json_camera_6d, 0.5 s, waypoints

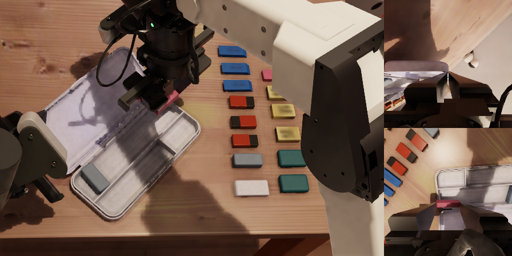R -36 -43 737, -8 48 88, -68 61 -39, 43. L -205 -15 682, 16 -54 83, -50 -77 -40, 2. Camera 696, 15 -46 -88
{"right": {"position": [-0.036, -0.043, 0.737], "rotation": [0.725, 0.630, -0.278, -0.684, 0.614, -0.393], "gripper": 0.043}, "left": {"position": [-0.205, -0.015, 0.682], "rotation": [-0.850, 0.349, 0.394, -0.501, -0.766, -0.403], "gripper": 0.002}}

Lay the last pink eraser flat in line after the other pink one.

{"right": {"position": [0.078, -0.098, 0.792], "rotation": [0.327, 0.943, 0.067, -0.920, 0.334, -0.203], "gripper": 0.036}, "left": {"position": [-0.204, -0.015, 0.682], "rotation": [-0.850, 0.347, 0.395, -0.500, -0.766, -0.404], "gripper": 0.000}}
